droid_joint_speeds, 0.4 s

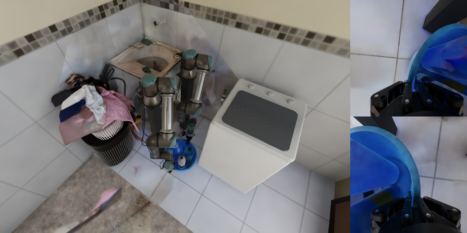R joints 206 51 56 -208 -91 -82, -247 -15 -776, -7 17 -98, 29 -94 -18, 7. L joints 223 43 54 -170 -82 -65, -319 318 -790, 9 -31 -95, 27 -90 33, 9. Camera -784 774 1001, 42 -44 -79, -72 -69 0

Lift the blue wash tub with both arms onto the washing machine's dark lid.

[0.05, -0.02, 0.05, -0.08, -0.03, 0.08, 1.00, -0.01, -0.09, 0.19, -0.14, -0.02, 0.03, 1.00]
